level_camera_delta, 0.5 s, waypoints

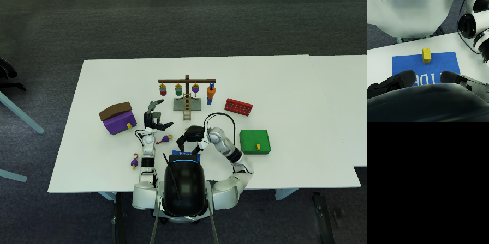R 5 872 329, -27 75 -61, -95 -12 28, 33, tips -29 67 128, -30 107 124, -56 44 53. L -89 836 507, 92 -29 24, -37 -55 75, 95, tips 34 29 120, 37 142 122, 53 41 49. Camera 995, -2 88 48, 100 2 0

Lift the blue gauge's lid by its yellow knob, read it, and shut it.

R489508477506485485496t500499500i500501500
